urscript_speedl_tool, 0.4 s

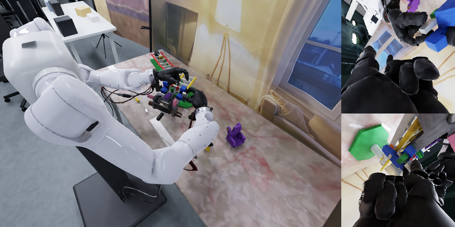R 78 573 648, -86 1 50, -50 -1 -86, 9, tips -7 -140 175, -8 -162 177, -18 -134 104, -4 -136 98, 14 -135 95. L 58 474 624, 56 -21 -80, 81 -7 58, 37, tips 4 129 197, 7 177 185, 1 131 108, 14 131 99, 30 132 94. Camera 773, 0 75 66, 100 0 0

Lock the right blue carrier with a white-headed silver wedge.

speedl(in_tool([0.001, 0.000, 0.001, 0.00, 0.02, 0.00]), a=5) # right
rq_move(208) # right
set_thumb([-0.007, 0.007, 0.004]) # right
set_index([-0.003, -0.005, 0.004]) # right
set_middle([0.000, 0.000, 0.000]) # right
set_ring([0.000, 0.000, 0.000]) # right
set_little([0.000, 0.000, 0.000]) # right
speedl(in_tool([0.000, 0.000, 0.000, 0.00, 0.00, 0.00]), a=5) # left
rq_move(150) # left
set_thumb([0.000, 0.000, 0.000]) # left
set_index([0.000, 0.000, 0.000]) # left
set_middle([0.000, 0.000, 0.000]) # left
set_ring([0.000, 0.000, 0.000]) # left
set_little([0.000, 0.000, 0.000]) # left
